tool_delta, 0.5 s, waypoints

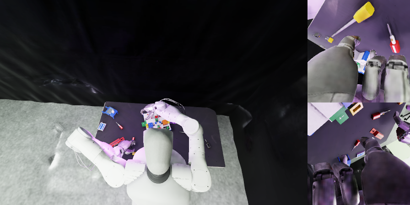R -50 1166 586, -34 90 -29, 51 -9 -86, 49, tips -44 -65 202, -40 -123 200, -18 -75 99, 1 -78 91, 19 -87 80. L -141 1257 335, 44 90 4, -10 0 99, 35, tips -45 74 198, -44 120 199, -17 75 101, 3 76 93, 21 82 84. Camera 1324, 2 85 53, 100 -2 0

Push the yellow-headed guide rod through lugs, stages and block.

R500500500500500500502t500499500 L523457505500496502499i500501500
